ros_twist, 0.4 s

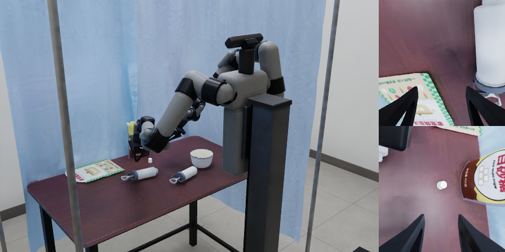R 474 40 147, 42 49 -76, 90 -11 42, 37. L 474 222 94, 22 8 -97, -93 31 -19, 54. Camera -1088 1148 907, 73 -59 -34, -63 -78 0

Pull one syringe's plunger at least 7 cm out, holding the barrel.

right_twist: {linear: {x: -0.152, y: 0.159, z: -0.133}, angular: {x: -0.21, y: 0.00, z: -0.08}}
right_gripper: {position: 0.039}
left_twist: {linear: {x: -0.094, y: 0.196, z: -0.012}, angular: {x: -0.51, y: 0.04, z: 0.32}}
left_gripper: {position: 0.055}
